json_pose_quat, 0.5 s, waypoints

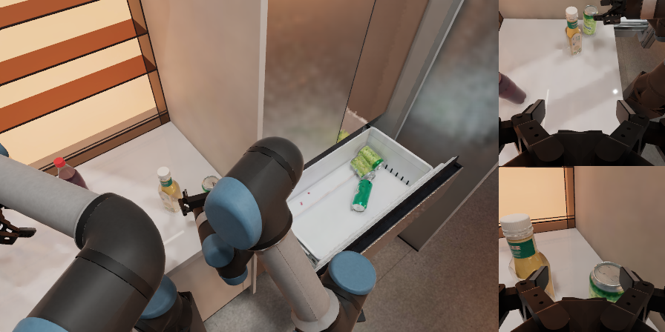R 337 131 432, 93 18 -32, 19 -98 0, 84. L 168 527 609, 33 -53 -79, -85 -53 0, 85. Camera -296 42 1312, 63 -7 -78, -11 -99 0
{"right": {"position": [0.337, 0.131, 0.432], "rotation": [0.055, -0.808, -0.080, -0.582], "gripper": 0.084}, "left": {"position": [0.168, 0.527, 0.609], "rotation": [0.160, 0.826, -0.459, 0.286], "gripper": 0.085}}

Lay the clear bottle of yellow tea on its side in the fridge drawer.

{"right": {"position": [0.302, 0.227, 0.440], "rotation": [0.047, -0.884, -0.092, -0.456], "gripper": 0.085}}
